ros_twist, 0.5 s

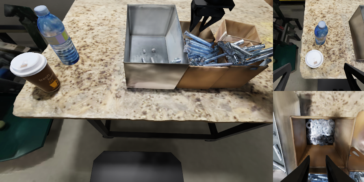R 609 -171 129, 13 1 -99, 0 -100 -1, 30. L 421 302 273, 65 0 -76, 1 -100 0, 99. Base. Camera 219 24 358, 52 -1 -85, 2 -100 2

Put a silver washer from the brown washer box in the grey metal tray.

right_twist: {linear: {x: -0.002, y: 0.000, z: -0.016}, angular: {x: 0.00, y: 0.00, z: 0.00}}
right_gripper: {position: 0.031}
left_twist: {linear: {x: 0.000, y: 0.000, z: 0.000}, angular: {x: 0.00, y: 0.00, z: 0.00}}
left_gripper: {position: 0.099}
cmd_vel: {linear: {x: 0.000, y: 0.000}, angular: {z: 0.000}}
